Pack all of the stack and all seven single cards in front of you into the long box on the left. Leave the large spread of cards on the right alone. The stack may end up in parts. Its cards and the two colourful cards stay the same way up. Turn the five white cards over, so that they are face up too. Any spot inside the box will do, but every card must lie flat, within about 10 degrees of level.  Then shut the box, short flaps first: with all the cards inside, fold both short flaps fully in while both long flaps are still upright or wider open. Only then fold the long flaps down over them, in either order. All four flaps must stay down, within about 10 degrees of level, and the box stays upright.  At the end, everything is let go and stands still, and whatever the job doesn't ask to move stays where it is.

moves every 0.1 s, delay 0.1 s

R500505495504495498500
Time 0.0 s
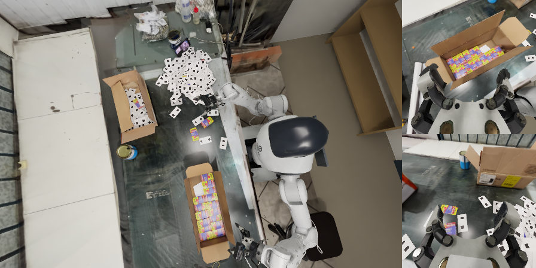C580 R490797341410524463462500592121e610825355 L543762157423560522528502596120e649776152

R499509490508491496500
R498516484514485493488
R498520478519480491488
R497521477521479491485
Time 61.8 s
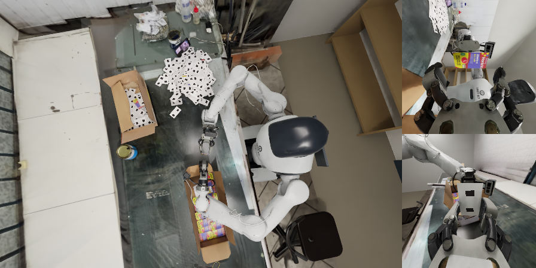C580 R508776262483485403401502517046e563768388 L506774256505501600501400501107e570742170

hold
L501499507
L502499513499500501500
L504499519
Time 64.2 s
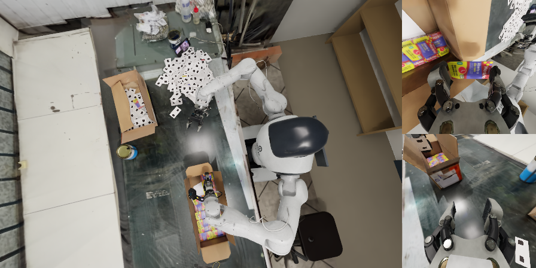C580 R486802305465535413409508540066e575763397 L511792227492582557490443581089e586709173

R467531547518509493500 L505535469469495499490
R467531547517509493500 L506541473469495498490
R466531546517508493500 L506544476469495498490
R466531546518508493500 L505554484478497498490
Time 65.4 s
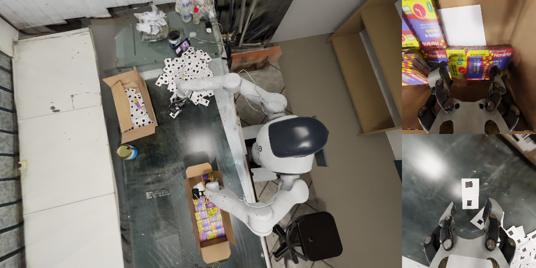C580 R453841353463586465426495567066e552767375 L514836211492600497479501598089e569715189

R501503501
hold
hold
hold
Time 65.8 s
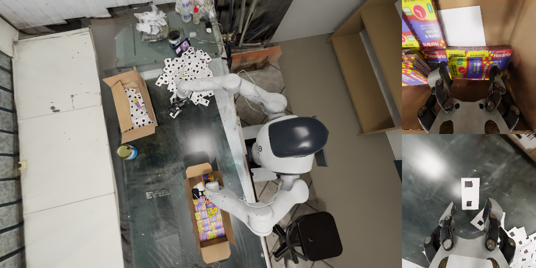C580 R453842353463586465426495567066e552768375 L513836211491600497480501598089e569716189

hold
hold
R493509494 L500499500500500500519
R487517488 L500499500500500500519
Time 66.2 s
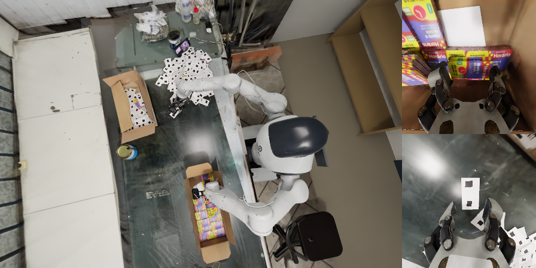C580 R453843353463586465426494567066e551768374 L513836211491600497480501598091e569716189

R492518489 L500499500500500500515
R498514497
R500511502
R500509500
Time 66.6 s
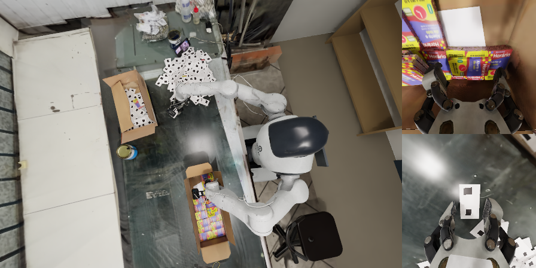C580 R450849350463586465425494566066e547771366 L513836211491600497480501598107e569715189

R500505500
R500502500
R500500499500501500464
R500500499500501500464
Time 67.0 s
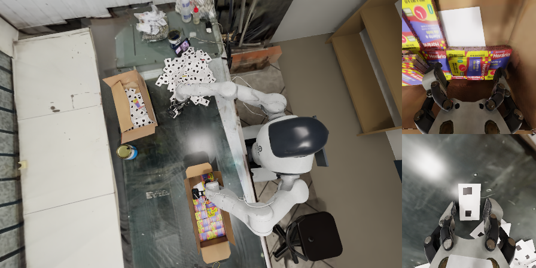C580 R450850350463586465426495567060e547772365 L513836211491600497480501598107e569715189

R501501501500500500477
R501501501500500500482
R500501501500500500482
R500501501500500500482
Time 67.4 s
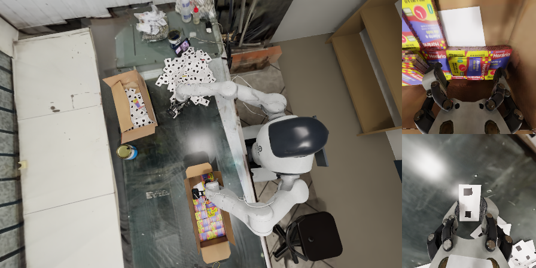C580 R450850350462586465426495567049e547772365 L513836211491600497480501598107e569715189

hold
hold
hold
R501487498497499501490 L500488500
R502473497494498503490 L500475500
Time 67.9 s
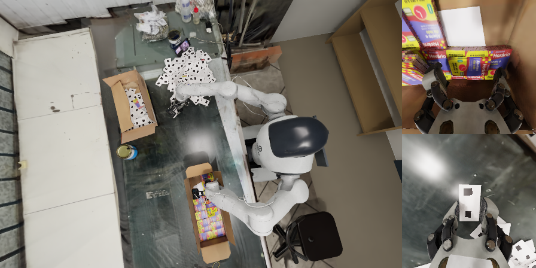C580 R450850350463586465425495566049e548772367 L514835212492600497480501598107e570714189

R512458480485496507490 L498456501501500501500
R524454462479493510490 L498444503503500500500
R533456454478491511490 L495443508515502502500
R535459453478491510490 L494448514526504503500
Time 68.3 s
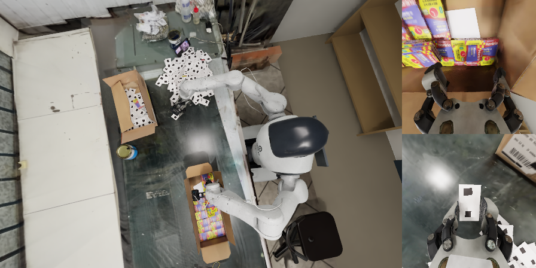C580 R457835339458572445421501562048e558769382 L514817213493600503481495598107e577707186

R535460453478492510490 L494453515529504502500e527509456
R534460454478493510490 L493455518529504502500e520516460
R536461454478492509490 L492461524530504502500
R535461455478491509490e519510510 L492467527530504502500
